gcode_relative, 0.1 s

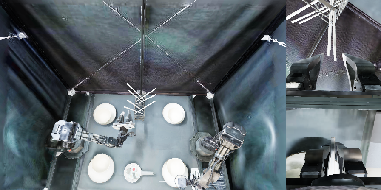R -229 -349 51, 0 -2 -100, -100 -2 0, 3. L 181 101 211, 98 -14 -11, 6 84 -53, 40. Camera -206 5 1248, 45 -1 -89, 2 -100 2

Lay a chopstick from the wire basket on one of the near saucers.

T1 G91 G1 X1.6 Y0.9 Z-2.9 A0.0 B0.0 C0.0 S0.0
T2 G91 G1 X4.3 Y-0.8 Z0.0 A0.0 B0.0 C0.0 S40.4
